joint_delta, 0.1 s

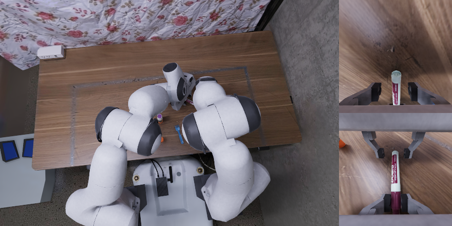R joints 30 29 -25 -141 107 150 -99, 433 -238 23, 29 33 -90, 76 -65 0, 16. L joints -28 46 -8 -100 -28 139 -17, 488 -167 34, -27 -30 -91, 76 -65 -1, 45. Camera 75 -7 1195, 29 -4 -96, -15 -99 0

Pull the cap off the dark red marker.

R500500500500499500500494 L497512498506498510500501
